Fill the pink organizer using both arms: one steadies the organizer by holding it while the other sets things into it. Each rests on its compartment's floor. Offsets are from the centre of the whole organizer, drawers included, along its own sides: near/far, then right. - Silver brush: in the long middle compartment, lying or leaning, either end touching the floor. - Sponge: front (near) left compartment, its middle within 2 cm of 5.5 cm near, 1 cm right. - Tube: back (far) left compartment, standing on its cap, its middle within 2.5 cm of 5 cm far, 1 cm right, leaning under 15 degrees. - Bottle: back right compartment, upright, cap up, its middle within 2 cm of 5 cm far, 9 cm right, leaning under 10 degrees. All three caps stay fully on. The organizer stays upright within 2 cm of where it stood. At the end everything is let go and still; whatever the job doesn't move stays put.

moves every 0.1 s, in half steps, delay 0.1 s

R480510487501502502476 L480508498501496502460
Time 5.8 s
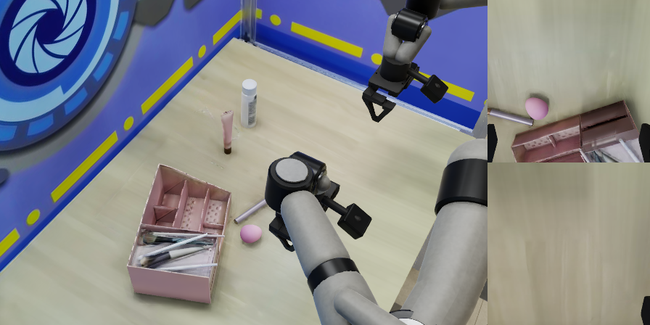C551 R582726474503600500444501417089e661661492 L531723393500600501449501414090e549657312

R461522475502508503476 L460520492499490503460
R427538447503512505489 L425536490501484506460
R405548434504514507500e423602486 L404546486503480508467
R390552418501514509500e406594478 L394554485503476508483e490542518
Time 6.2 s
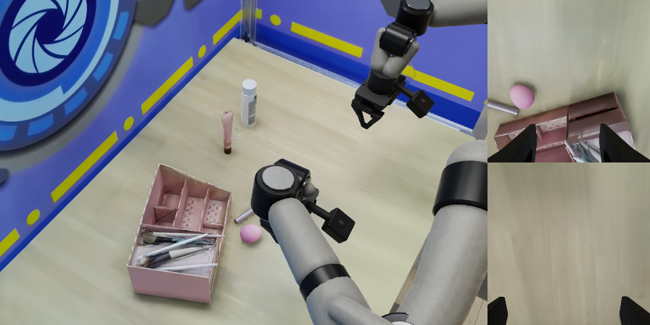C551 R573732467502600503440504420065e655674491 L521727393496600502455500411033e548661313

R382540432506516510500 L394554488503476508495e489546523
R382540427506518510500 L391552488504476510500
R388548414504516510500e397562451 L393550491505476508500
R390550418505516508500e396540449 L398548491505478508500
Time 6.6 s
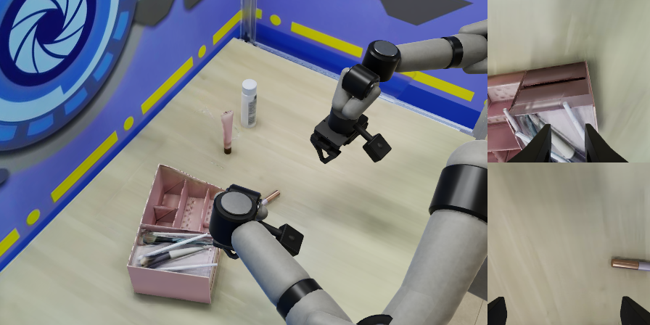C551 R551743452497600507431503428065e636692484 L498737390489599503472499404021e546671318

R384542423506514510500 L408550491504480507500
R383540422505514511500 L435536498503486505500
R387546412503514508500e393512425 L457524499501490502500
R392546414503514508500e395496426 L478508502
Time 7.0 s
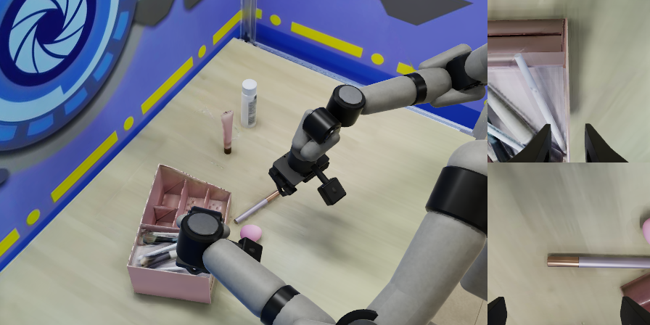C551 R530754438493599513423503436065e617699472 L482746388484599503484500401021e544680325

R393536425506514510500 L488498500
R415520442504512510500 L496500498
R447516448500506504500 L497500495
R476510473e469484477 L497500495
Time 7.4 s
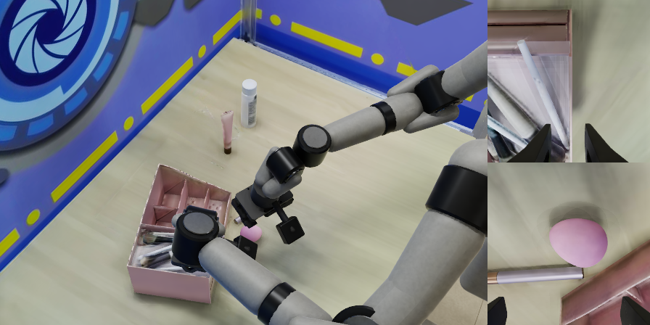C551 R512761426489598517418501443065e600699458 L480746389484599503485501401021e543681327

R495508489e485486495 L497500495
L496500498
R497500507 L498502497
R498502504
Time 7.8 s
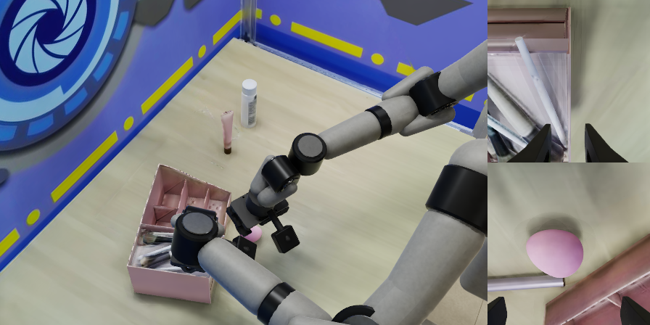C551 R510762422488598517418500443065e597698455 L480746388483599503485501401021e543681327

R498502504
hold
hold
hold
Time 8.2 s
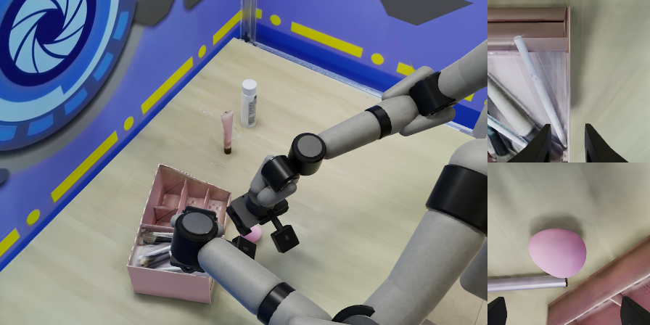C551 R510763423489598517417500444065e597698455 L480746388483599503485501401021e543681327

R500520504
R499542510
R500556512 L500522500
R500558507 L500544500
R499546498 L504552502
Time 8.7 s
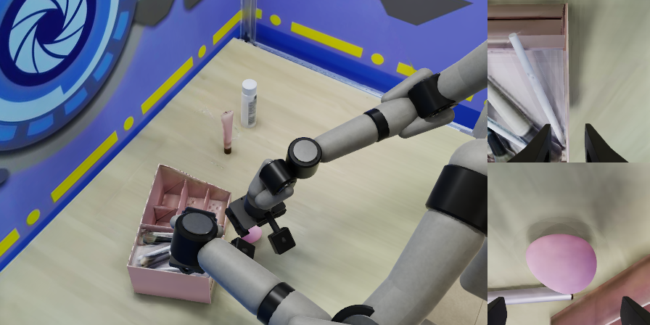C551 R509771426489598517417500445065e597698454 L479748388482598503485500401021e543682327

R498534497 L507550503
R497526495e490496487 L502534503
R498522497e491496489 L501526502
R501512494500498500495 L498512501503500501495
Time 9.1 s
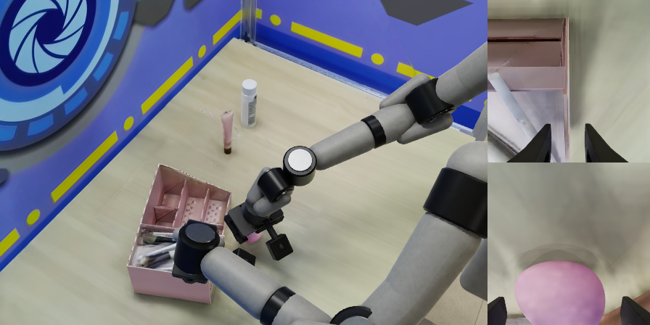C551 R509778427489598517416500445065e595699452 L480757388483598503485500401021e544687329

R499502494500498500495 L500504500503500501495
R499498491500498500492 L500500500500500500492
R500500493500498500492 L500500500500500500494
R501500494500498500492 L499498503500500500495
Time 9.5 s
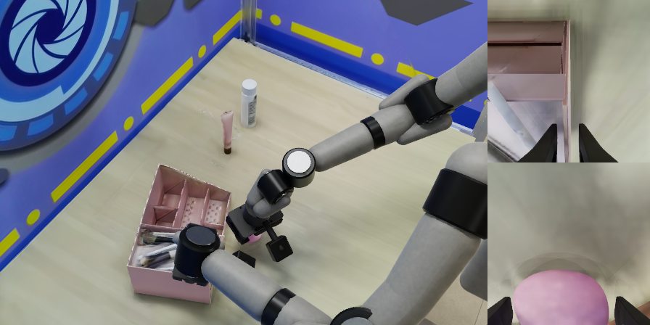C551 R509779427489598517416500445056e595698451 L480758388483598504485501401012e545688330

R501500494500498500492 L498498501500500500495
R500500496500498500492 L500498500500500500495
R501500497502498499492
R500498496501498502492
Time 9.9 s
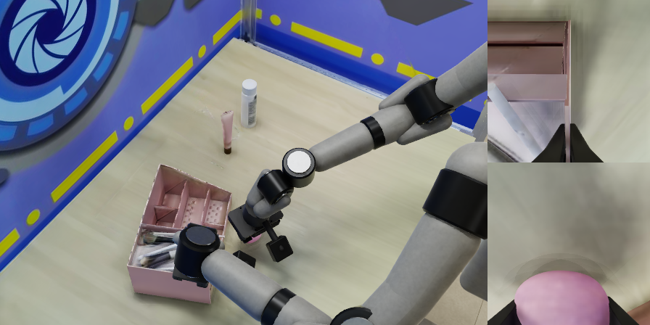C551 R509779427489598517417500445043e595698451 L480758388483598504485501401003e545688330

R502500499500500500492
R502504503502500499492 L498500501500500500506
R501502502502500499495
R501500502500500500495
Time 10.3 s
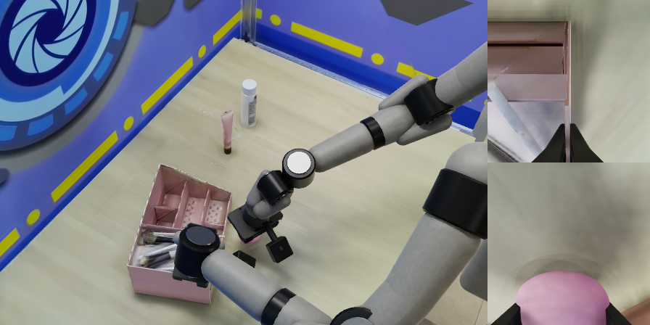C551 R509778426489598517417500444039e595698451 L480758388483598504485501401003e545688330

R498486501496506500506
R497470499494512501500
R488466500483532503500
R481470500473550505500
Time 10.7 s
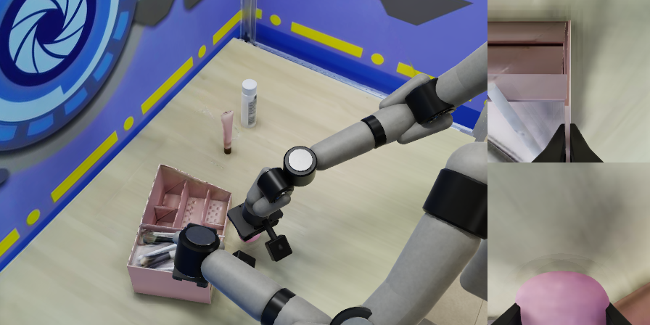C551 R508775425488598514414497450039e596699451 L480758388483598504485501401003e545688330

R481480500464564503500
R482488490460568504500
R478492488458572505500
R472486477456570509500
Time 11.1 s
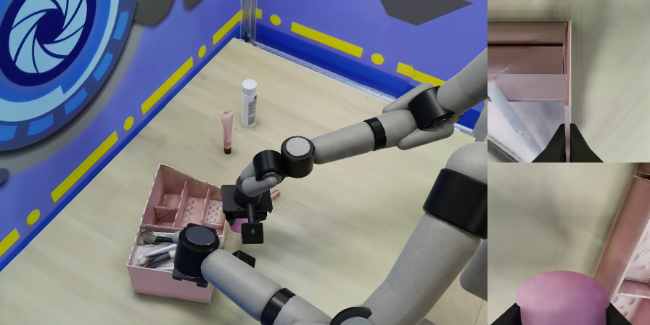C551 R503770427487599497401487496039e598704449 L480758388483598504485501401003e545688330

R467486478454570510500
R468490482456570509500
R470492481456572509500
R467490478456572509500
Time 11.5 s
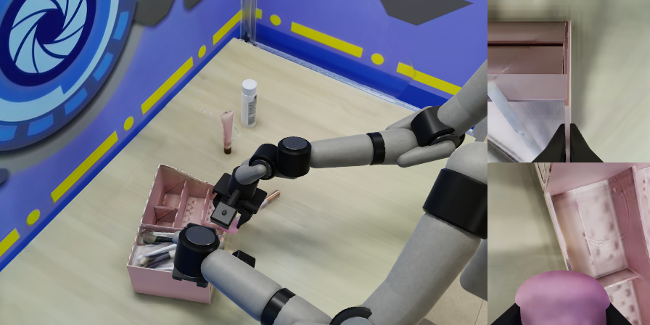C551 R496768425474594478414487549039e598710440 L480758388483599504485501401003e545688330

R467490481456572509500
R466490483457572510500
R468490482457570510500
R471492483458568507500e489496436
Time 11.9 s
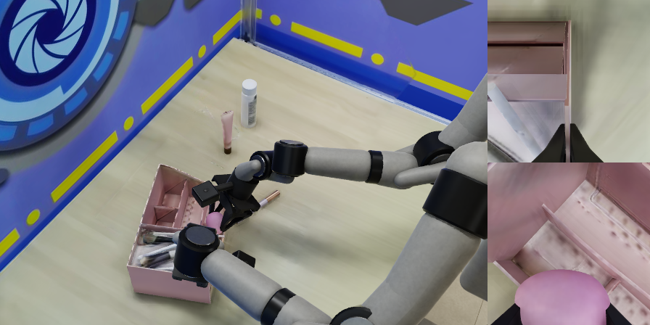C551 R489767424453584472451502587039e597713427 L480758388483599504485501401003e545688330

R477492486465552505500e489492460
R483492492477536505500
R492498495488518503500
R498502497493506500500
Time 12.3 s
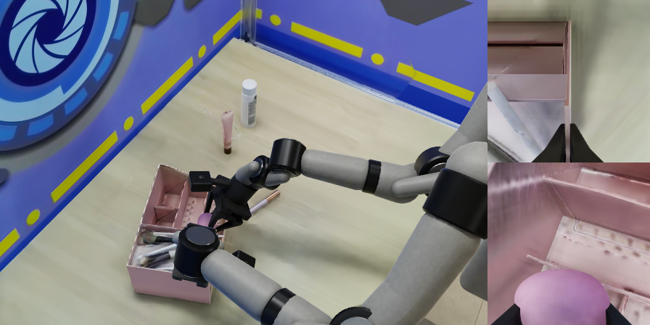C551 R485765422441576474480518596039e596712418 L480758388483599504485501401003e545688330

R501500502
hold
hold
hold
hold
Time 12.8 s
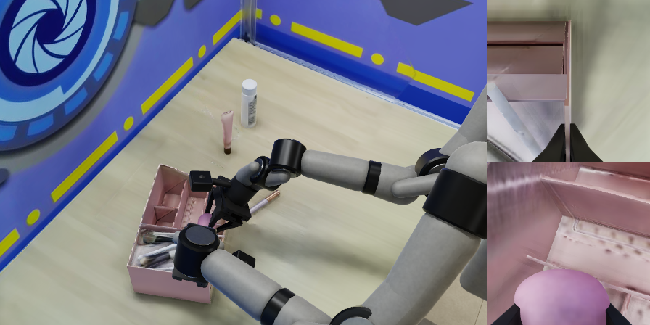C551 R485765422441576473482519596039e596712417 L480758388483599504485501401003e545688330

hold
hold
R503516498
R510534496498502501500
R508540497
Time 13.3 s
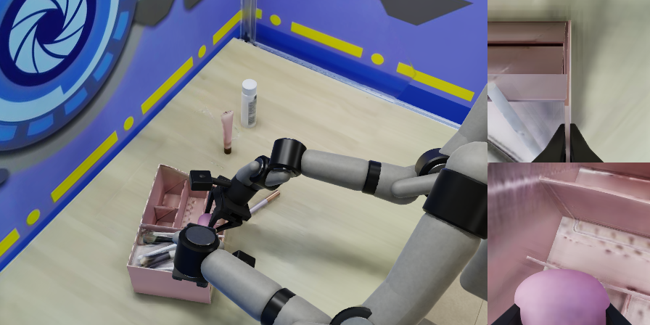C551 R485766423440575473482520596039e596712417 L480758388483599504485501401003e545688330

R510544496e504506518
R505526497501500497514e503504520
R501510506506500499511
R500500507506500501506
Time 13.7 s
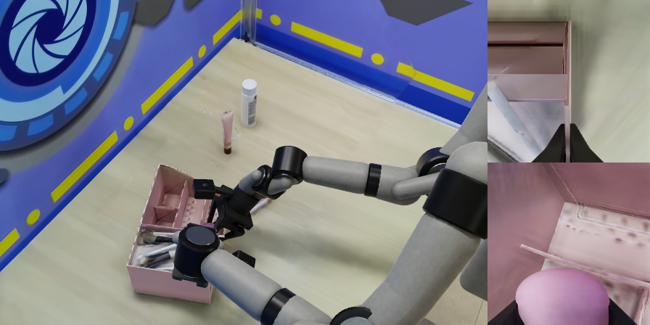C551 R486772421440575472483523596046e597713419 L480758388483599504485501401003e545688330

R502504503
R503506501
R503504501
R510494505
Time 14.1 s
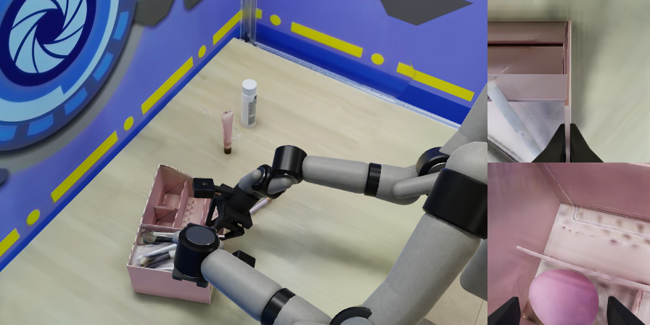C551 R486771422440575472483522596050e597713419 L480758388483599504485501401003e545688330

R517484508
R531466516
R543460520e540530520
R558452549501502502508e554538535
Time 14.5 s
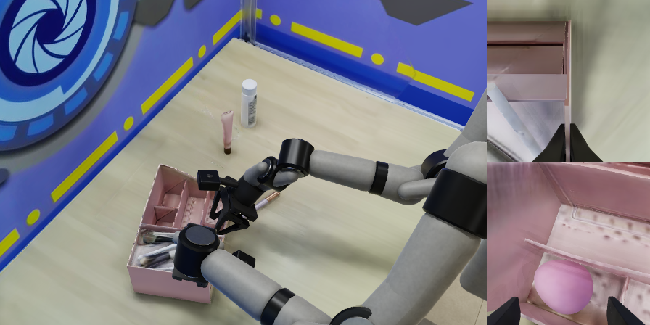C551 R489765424439575473483521596050e601716420 L480758388483599504485501401003e545688330

R568446571503504505508
R558452601506508510505
R549468609507508515500
R545484622507510515500
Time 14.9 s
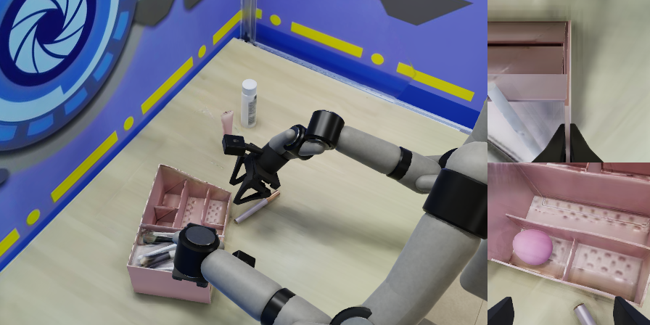C551 R500753440433571478486517598057e612723427 L480758388483599504485501401003e545688330

R544488624506510517500
R540486618506508517500
R540486618506508517500
R538482618506508517500
